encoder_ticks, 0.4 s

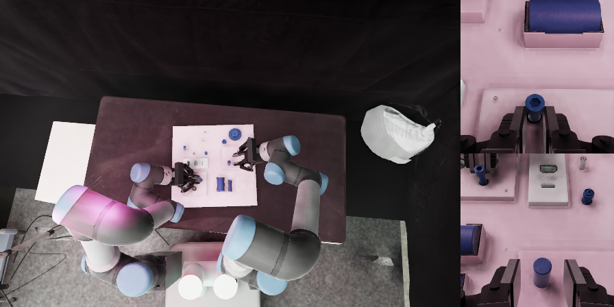R joints -203 -79 122 -111 -50 -122, 471 -128 103, -1 71 -70, 100 2 0, 28. L joints -204 -65 141 -189 -130 57, 395 50 38, 2 -71 -70, -100 -2 0, 11. Camera 140 -86 1445, 26 -1 -97, -1 -100 1
-258,1149,3441,784,1485,655,28,-269,1306,3651,-100,569,2692,11

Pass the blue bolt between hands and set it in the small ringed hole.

-258,1149,3441,784,1485,655,28,-269,1309,3651,-102,569,2692,25
